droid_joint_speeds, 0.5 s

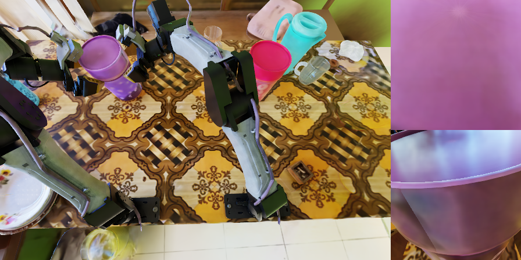R joints 28 146 130 -36 -62 -46, 446 204 142, -16 92 -37, 99 16 -3, 94. L joints 33 125 104 -76 56 97, 413 301 141, 39 -74 -55, -88 -48 1, 94. Camera 30 3 574, 37 -4 -93, -4 -100 2

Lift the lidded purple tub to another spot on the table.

[-0.14, -0.10, -0.05, 0.05, -0.28, 0.05, 0.00, 0.16, -0.26, -0.09, 0.00, -0.01, -0.20, 0.00]
